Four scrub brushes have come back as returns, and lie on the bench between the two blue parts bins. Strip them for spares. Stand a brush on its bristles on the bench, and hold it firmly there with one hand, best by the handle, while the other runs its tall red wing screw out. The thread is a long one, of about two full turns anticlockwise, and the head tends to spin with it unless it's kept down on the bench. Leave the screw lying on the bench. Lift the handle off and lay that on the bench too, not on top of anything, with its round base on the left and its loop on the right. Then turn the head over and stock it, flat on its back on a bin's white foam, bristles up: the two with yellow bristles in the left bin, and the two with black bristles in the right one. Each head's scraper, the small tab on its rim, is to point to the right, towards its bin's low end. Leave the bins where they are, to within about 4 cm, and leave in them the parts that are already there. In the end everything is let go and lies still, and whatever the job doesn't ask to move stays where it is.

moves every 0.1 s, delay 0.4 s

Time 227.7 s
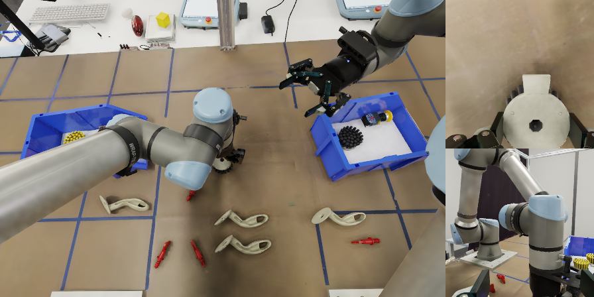C565 R533603325414500449449500586090 L492666314500600501597500474067

L500502499
L500502499
L500502499
L500502499
L500502499
L500502499
L500502499
L500495499
L500489499
L501470499500500499490
L502452500501499498490
L509444502506494489490
L515442503511489480490
L524439504516482467490
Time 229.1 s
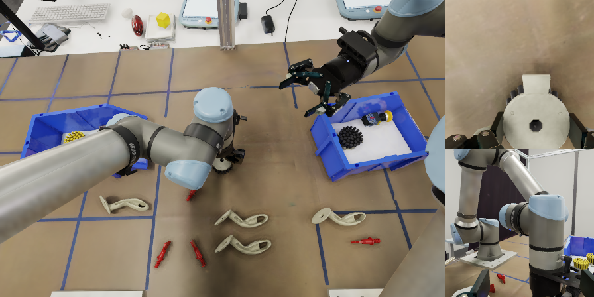C565 R533603325414500449449500586090 L492666314500600499597500474067

L531436505519477456490
L536431505520474447490
L539427505519472441490
L540424505517474437490
L540422503515476434490
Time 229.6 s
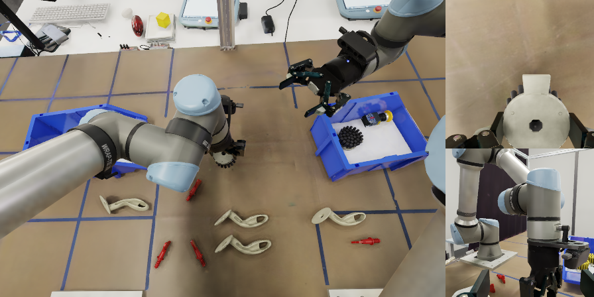C565 R533603325414500449449500586090 L496651314514599508598487482067

L539421502512480432490
L539421500510483430490
L536425498507488432490
L535427497506491432490
L529440496505495443490
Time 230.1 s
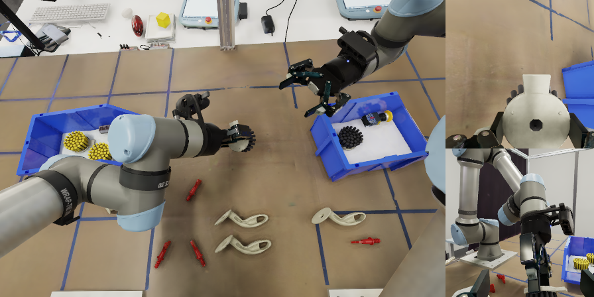C565 R533603325414500449449500586090 L508630317562570536575434501067

L524452495504498453490
L517467493503500466490
L511481492502501478490
L506491494501501488490
L503496497500501494490
